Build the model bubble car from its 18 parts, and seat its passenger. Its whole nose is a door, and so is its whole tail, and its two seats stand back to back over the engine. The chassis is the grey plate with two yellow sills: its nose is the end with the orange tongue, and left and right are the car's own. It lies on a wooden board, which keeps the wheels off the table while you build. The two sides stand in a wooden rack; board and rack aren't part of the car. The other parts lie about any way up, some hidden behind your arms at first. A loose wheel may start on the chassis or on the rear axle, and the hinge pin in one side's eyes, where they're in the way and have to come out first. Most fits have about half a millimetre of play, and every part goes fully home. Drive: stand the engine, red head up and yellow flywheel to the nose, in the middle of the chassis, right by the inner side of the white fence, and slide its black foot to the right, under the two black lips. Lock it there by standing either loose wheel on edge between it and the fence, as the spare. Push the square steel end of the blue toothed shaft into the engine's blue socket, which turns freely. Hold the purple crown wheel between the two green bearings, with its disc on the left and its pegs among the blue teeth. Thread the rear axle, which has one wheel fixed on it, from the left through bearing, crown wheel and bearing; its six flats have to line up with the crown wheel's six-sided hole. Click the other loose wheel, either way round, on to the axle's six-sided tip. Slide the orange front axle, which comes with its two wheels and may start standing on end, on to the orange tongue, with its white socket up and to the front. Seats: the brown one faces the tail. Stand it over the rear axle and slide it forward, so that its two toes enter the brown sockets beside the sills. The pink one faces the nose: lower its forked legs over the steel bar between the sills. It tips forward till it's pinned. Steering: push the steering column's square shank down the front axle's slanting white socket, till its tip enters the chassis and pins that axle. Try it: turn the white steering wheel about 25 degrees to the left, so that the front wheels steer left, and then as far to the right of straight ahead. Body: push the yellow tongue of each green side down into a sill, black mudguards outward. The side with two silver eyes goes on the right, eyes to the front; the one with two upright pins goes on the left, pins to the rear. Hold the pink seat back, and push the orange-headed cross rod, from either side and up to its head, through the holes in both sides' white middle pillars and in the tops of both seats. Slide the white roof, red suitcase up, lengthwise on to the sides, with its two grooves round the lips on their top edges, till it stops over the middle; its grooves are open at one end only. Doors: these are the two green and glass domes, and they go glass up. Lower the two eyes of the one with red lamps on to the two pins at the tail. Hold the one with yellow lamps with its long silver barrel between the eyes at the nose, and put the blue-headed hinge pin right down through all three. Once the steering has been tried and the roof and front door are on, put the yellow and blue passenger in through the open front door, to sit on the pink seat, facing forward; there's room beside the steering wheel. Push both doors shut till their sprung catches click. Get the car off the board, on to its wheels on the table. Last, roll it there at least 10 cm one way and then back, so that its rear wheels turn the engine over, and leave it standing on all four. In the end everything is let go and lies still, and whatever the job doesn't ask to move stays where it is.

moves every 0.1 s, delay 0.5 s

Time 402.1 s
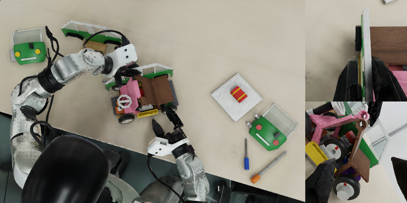C572 R500705309453509588548419534069e520699223 L486700338573567517524499403014e418673309

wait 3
L496490499
L491481499499500500500
L486476498499499500500
L485476497499498499500
L479480502502492497500
L475483507505486496500
L473491511507483494506
L475496513507482494506
L477500516508482493514
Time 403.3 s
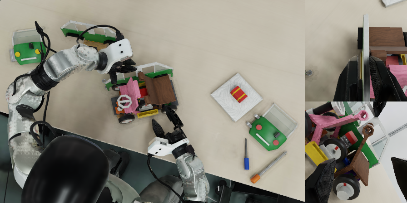C572 R500705309453509588548419534069e520699223 L482693339572567518527498404014e415671308

L479500518509482493511
L479505520510481493517
L479506520510481493513
L480508521510481493517
L480508522511480493511
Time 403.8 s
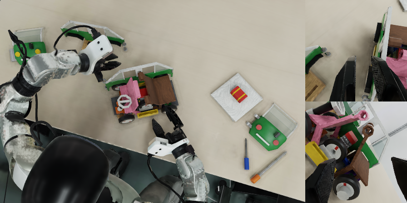C572 R500705309453509588548419534069e520699223 L471691343569561539548502412021e407674304

L479509522511480494513
L478510521511480494508
L478510521510480494506
L479509520510481495500
L484505514507487497500
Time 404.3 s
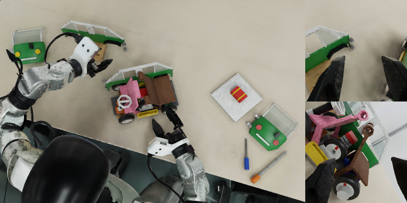C572 R500705309453509588548419534069e520699223 L460698352557549566574504433050e402684296

L486505511506489498500
L487507509505489498500
L487508509505489498500
L490507506504492499500
L492505505504493499500
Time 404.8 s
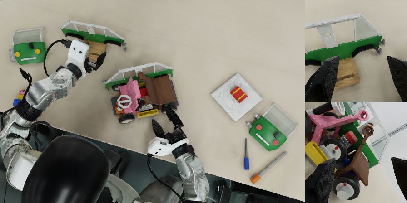C572 R500705309453509588548419534069e520699223 L452703360541537584589504455059e403692291

L493505503503493499500
L493505503503493499500
L494505503503493500500
L494505503503493500500
L496504501503495500500
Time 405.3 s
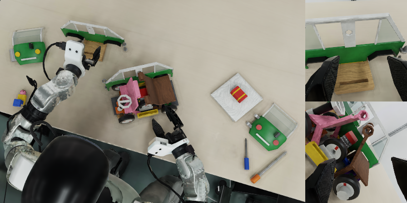C572 R500705309453509588548419534069e520699223 L447705364529530591595502469059e405696288

L498502500502498500500
L500502498
L501502498
L501502498
L502502498
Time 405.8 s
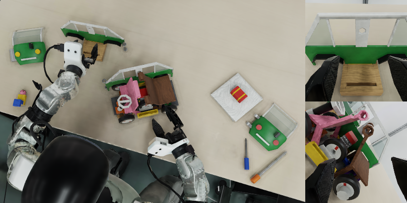C572 R500705309453509588548419534069e520699223 L444706366519526595598500481059e407698287

L502501498
hold
hold
hold
hold
hold
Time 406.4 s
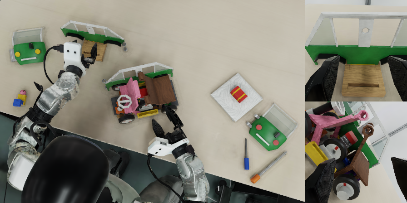C572 R500705309453509588548419534069e520699223 L443707366517525595598501482059e407699287

hold
L500497505507500499492
L501495510513500497492
L501494514517500497487
L501494515517501497491
L503494517515501498500
L503495517511500498500
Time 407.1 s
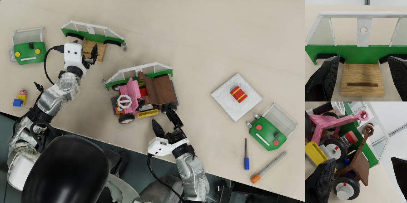C572 R500705309453509588548419534069e520699223 L444707366518523596598501482058e407699287

L502499512506500499500
L501501510
L502501510
L503500510
L502502506
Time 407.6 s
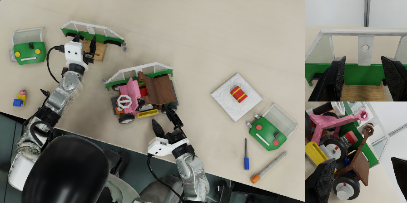C572 R500705309453509588548419534069e520699223 L445703374518499598598500482044e412701287

L503501505
L503500507
L504499508
L503500508
L502501505500500500460
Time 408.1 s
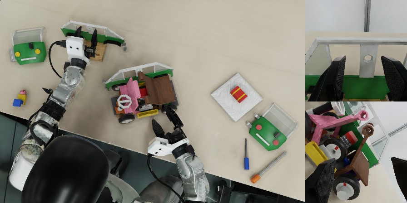C572 R500705309453509588548419534069e520699223 L445704377518497598598501482044e416700291

L501500502500500500460
L501500501500501500471
L501500501500500500481
L501500501500500500481
L500500501500500500481
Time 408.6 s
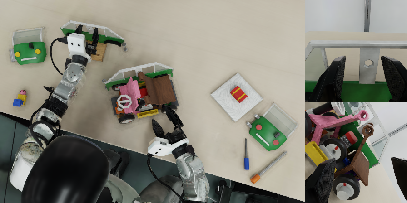C572 R500705309453509588548419534069e520699223 L445704380518497598598501482037e418700293

hold
hold
hold
hold
L500494500
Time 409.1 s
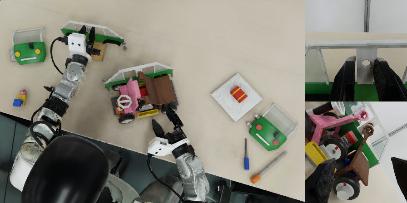C572 R500705309453509588548419534069e520699223 L446704380519497598598501481020e418699293

L501488500
L501483500
L501481500
L500481500
L500480500
L500485500
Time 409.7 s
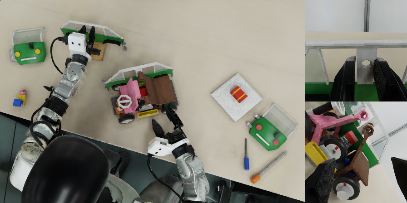C572 R500705309453509588548419534069e520699223 L446703380519497598598501481020e418699293

L501490500
L500494500
L500494500
L500493500
L500494500
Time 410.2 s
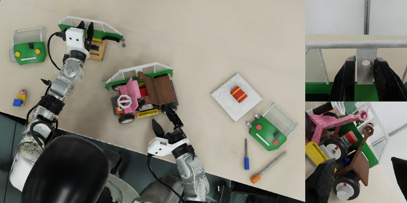C572 R500705309453509588548419534069e520699223 L446697380519498598598502481020e416698294

L500495500
L499497501
L500498500
hold
hold
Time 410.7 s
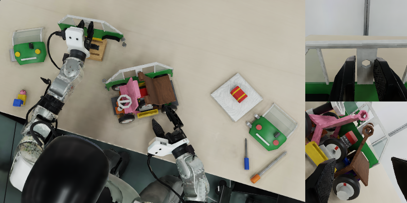C572 R500705309453509588548419534069e520699223 L446696380519498598598501481020e416698294

hold
L499483504504500502490
L499465507509501503490
L504450508515502506490
L509446506518502507490
L519451492520502508490
L527460479519502509490
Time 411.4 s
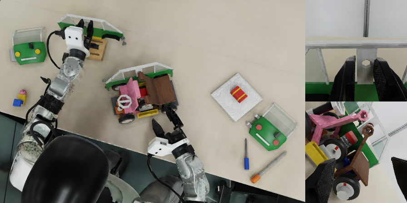C572 R500705309453509588548419534069e520699223 L446695381519496598598501481020e416697294

L531471470517502508490
L531479468514501506490
L529488469512501506490
L520493479507501504490
L519495478507500504490
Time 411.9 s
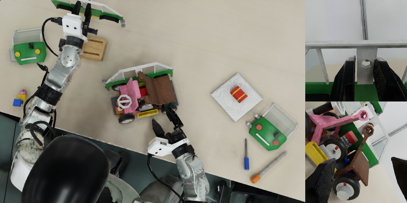C572 R500705309453509588548419534069e520699223 L450673382522475594597514481020e416693299

L521497474507500503490
L527496468508501504490
L518498478506500503490
L518499477506500503490e508509494
L520500473506500503490
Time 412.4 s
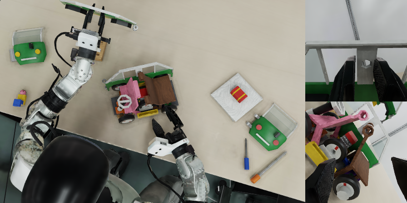C572 R500705309453509588548419534069e520699223 L461664370527459587595525482020e416694297

L525498467508500504490
L517499477506500503490
L518501476506500503490
L520502472507500503490
L524502466508500504490
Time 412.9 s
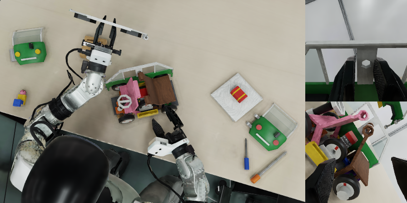C572 R500705309453509588548419534069e520699223 L470663359530452582594530484020e418697296

L523503468508500504490
L520503472507500504490
L517504476506500503490
L513502481505500502490
L511503484505500502490
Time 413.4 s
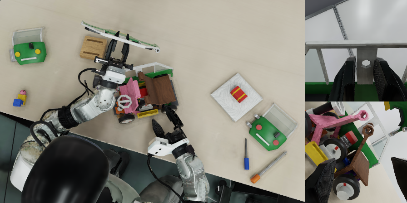C572 R500705309453509588548419534069e520699223 L478662347532444577593535486020e422699294

L509503487505500502490
L508504489504500502490
L507504491503500502490
L507504491503500501490
L507504492503500501490
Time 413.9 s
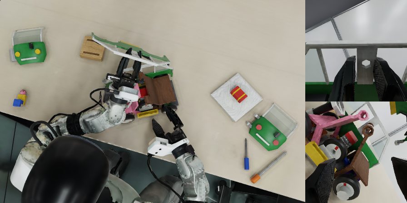C572 R500705309453509588548419534069e520699223 L486663336535439571591540489020e426701292

L507504492503500501490
L505503493503500501490
L504502495
L503502497
L502501498
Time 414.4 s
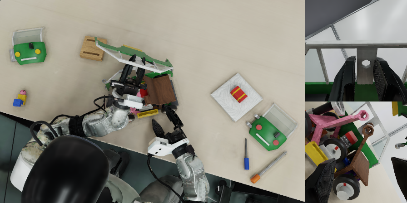C572 R500705309453509588548419534069e520699223 L488664332537436568590543491020e427701292

L502501498
L502501498
L502501498
L501501499
hold
